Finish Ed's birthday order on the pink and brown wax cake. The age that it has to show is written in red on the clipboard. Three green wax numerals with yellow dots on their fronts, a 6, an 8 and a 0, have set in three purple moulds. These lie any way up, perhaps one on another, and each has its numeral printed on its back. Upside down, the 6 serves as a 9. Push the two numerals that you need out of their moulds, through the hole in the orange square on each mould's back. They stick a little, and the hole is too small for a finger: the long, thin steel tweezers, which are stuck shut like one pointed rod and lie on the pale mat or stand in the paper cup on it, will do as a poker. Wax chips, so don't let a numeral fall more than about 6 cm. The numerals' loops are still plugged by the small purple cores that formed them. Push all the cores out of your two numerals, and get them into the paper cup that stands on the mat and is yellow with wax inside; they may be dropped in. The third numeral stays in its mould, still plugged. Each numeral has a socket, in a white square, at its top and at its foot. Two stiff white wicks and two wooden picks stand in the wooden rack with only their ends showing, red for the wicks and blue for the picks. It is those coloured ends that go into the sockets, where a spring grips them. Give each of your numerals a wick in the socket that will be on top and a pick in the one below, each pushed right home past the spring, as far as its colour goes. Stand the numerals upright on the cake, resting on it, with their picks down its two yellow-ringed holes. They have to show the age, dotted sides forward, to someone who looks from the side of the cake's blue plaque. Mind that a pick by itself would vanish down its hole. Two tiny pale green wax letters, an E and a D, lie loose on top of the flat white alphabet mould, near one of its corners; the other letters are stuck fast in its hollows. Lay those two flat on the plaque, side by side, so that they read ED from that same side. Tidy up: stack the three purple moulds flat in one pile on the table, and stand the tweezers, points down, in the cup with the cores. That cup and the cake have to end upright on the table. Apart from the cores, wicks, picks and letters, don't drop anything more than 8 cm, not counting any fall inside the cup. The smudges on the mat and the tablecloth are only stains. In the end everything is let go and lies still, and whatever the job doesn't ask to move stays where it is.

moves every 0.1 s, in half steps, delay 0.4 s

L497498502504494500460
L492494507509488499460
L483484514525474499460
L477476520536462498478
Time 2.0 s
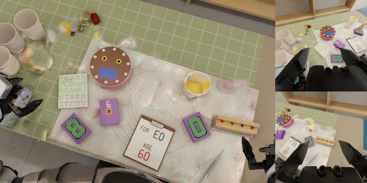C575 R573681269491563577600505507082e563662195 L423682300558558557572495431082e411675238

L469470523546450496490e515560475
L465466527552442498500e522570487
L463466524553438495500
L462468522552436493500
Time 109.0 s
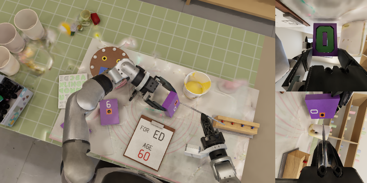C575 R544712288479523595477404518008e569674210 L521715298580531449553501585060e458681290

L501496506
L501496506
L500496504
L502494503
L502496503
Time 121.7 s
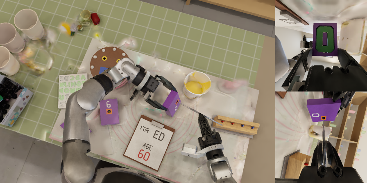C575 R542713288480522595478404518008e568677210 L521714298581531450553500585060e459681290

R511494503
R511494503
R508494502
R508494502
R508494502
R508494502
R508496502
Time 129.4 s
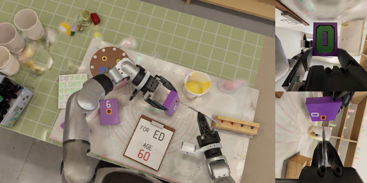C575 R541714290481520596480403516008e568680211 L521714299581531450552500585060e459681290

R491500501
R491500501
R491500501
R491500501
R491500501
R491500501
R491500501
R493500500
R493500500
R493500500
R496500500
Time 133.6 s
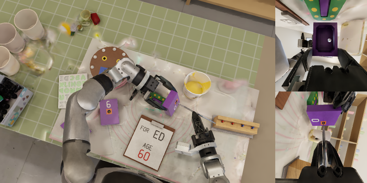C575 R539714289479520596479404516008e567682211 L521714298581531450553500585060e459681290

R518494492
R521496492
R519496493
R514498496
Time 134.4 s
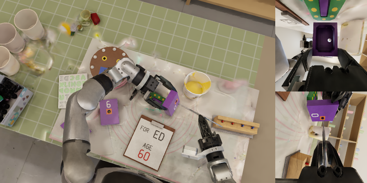C575 R542712287478520596480403515008e568676209 L521714298581531450553500585060e459681290

R509498499
R509498499
R507498500
R507500500
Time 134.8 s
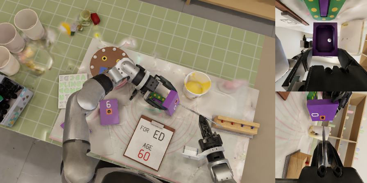C575 R542712287478520596480403515008e568676209 L521714298581531450553500585060e459681290

R507500500
R507500500
R507500500
R507500500
R507500500
R504500500
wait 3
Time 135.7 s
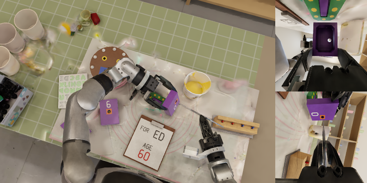C575 R543712287479520596480403515008e568676209 L521714298581531450553500585060e459681290

R518494492 L501496497
R532490484 L501492497
R527492487 L499478498495494503490
R511494496 L496468498492490507490
L491456496482476513490
L488450491474466515490
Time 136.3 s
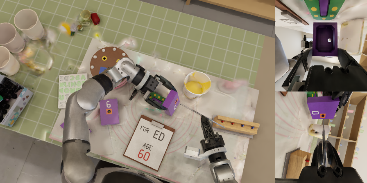C575 R547711285480520596479404516008e568674209 L521712299581531451552500585060e457678290

L480448486466452525490
L476450479461448532490
L465468472459448545490
L455490466458450555490
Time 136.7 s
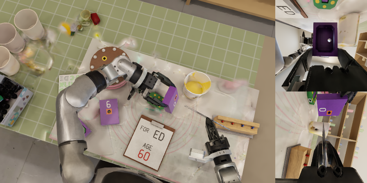C575 R547711285479519596480403515008e569671208 L519705301586533461539507592060e450671290

L440512461462456566490
L428526456465462576490
L415538450471474582490
L405544448476480586490
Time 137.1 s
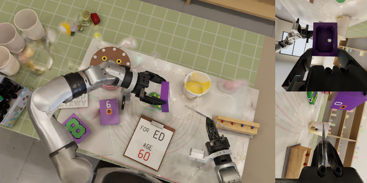C575 R547711285480520596480403515008e569671208 L513695299587546484503529596060e439657285

L394548446482492589490
L389548444487500589490
L383548450491512588490
L378546453495520586490
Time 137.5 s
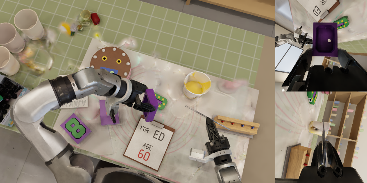C575 R547711285480520596480403515008e569671208 L500697293562578491470535589060e437647279

L376546458500532583490e538492513
L378544462504540579490e539496515
L385544469504552571490
L391544475505558564490
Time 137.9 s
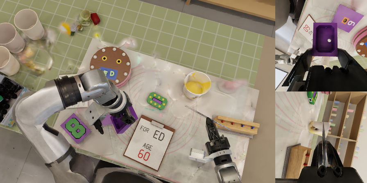C575 R547711284480520596480403515008e569671208 L480704284510599486462517591060e443641279

L397546486504562555490
L405548492505564548490
L425542495503556537490
L440534496504546530490
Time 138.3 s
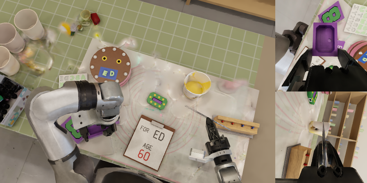C575 R547711284480520596480403515008e569671208 L464710278472596491483504598060e450641281

L457522497502530520490
L468514497499518514490
L478506499498508508490
L484504500498504508490
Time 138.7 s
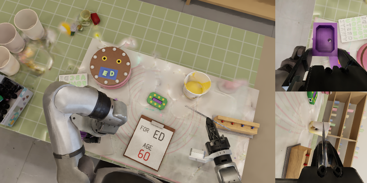C575 R547711284480520596480403515008e569671208 L452717278451587508517500599060e456644285

L486502499499502505490
L486502496497502506490
L487502498499502505490
L487502498499502505490
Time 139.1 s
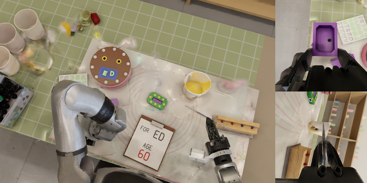C575 R547711284480520596480403515008e569671208 L450719278448585512524500597060e459646286

L487500498499502505490
L486500496497502506490
L487500498497502506490
L487500498497502506490
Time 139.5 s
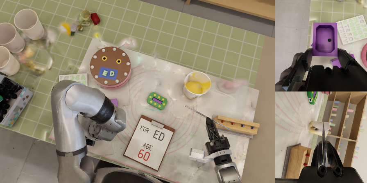C575 R547711284480520596480403515008e569671208 L450719278449585513524500597060e459646286

L487500498499502505490
L490502499
L489502497
L487500498497502506490
L486500496497500506490
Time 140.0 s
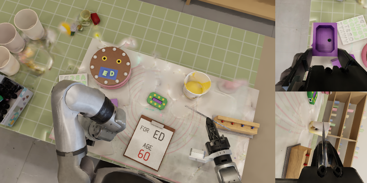C575 R547711284480520596480403515008e569671208 L449719278448585512524501597060e459646286

L486500496497502506490
L487502498499502505490
L487502498499502505490
L487500498499502505490
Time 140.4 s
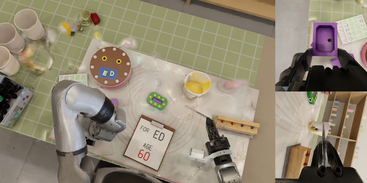C575 R547711284480520596480403515008e569671208 L450719278448585513524500597060e459646286

L487500498497502506490
L487500498497500506490
L487500498497500506490
L489502497499502505490
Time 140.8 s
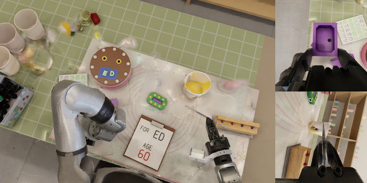C575 R547711284480520596480403515008e569671208 L450719278449585513524500597060e459646286

L489502497499502505490
L490502499
L486500496497500506490
L486500496497500506490
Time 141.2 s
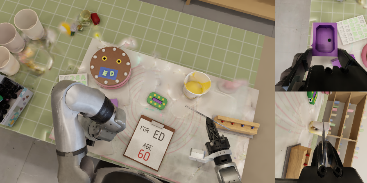C575 R547711284480520596480403515008e569671208 L449719278448585512524500597060e459646286

L482510497496500509490
L480520498496500509490
L479524500496500509490
L483520503500502507490
L483516503500502507490
